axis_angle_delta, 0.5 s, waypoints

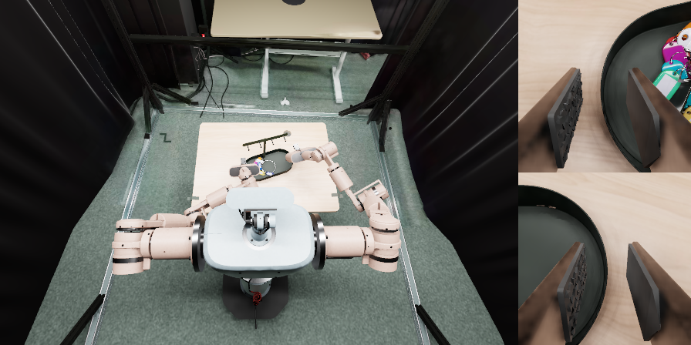R 613 -215 58, 55 19 -82, 34 -94 1, 26. L 528 64 56, 57 4 -82, 9 -100 1, 29. Camera -191 16 1357, 47 -2 -88, -2 -100 2

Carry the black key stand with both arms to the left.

right position: 0.1 0.1 -2.8; rotation: 0.40 0.87 0.29 0.2; gripper: 2.5
left position: 0.8 -0.1 -2.5; rotation: 0.68 -0.36 -0.64 0.9; gripper: 2.6
